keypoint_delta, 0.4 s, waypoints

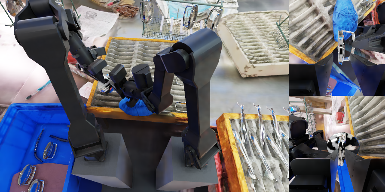R -127 512 388, -80 34 50, 30 94 -17, 10. L -177 502 402, 42 85 -30, 63 -52 -58, 36. Camera 737, 0 84 54, 100 -1 0

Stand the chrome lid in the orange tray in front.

R500500500501507498497493501 L502503498495504505504497497
